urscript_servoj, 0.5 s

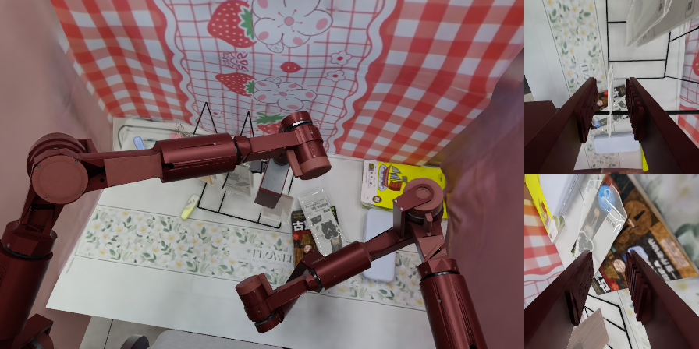R joints -3 101 -17 -109 56 117 -121, 327 -145 77, 60 -34 -72, -63 35 -69, 25. L joints 146 -106 -146 -62 -131 78 -145, 450 -6 285, 3 15 -99, 99 -15 0, 24. Camera 85 -44 1146, 41 6 -91, 14 -99 0
servoj([-0.0471, 1.7682, -0.2959, -1.9088, 0.9693, 2.0466, -2.1102]) # right
rq_move(185) # right
servoj([2.5535, -1.8527, -2.5448, -1.0903, -2.2800, 1.3570, -2.5337]) # left
rq_move(188) # left

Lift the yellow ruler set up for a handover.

rq_move(188) # right
servoj([2.5398, -1.8545, -2.5611, -1.0717, -2.2854, 1.3844, -2.5266]) # left
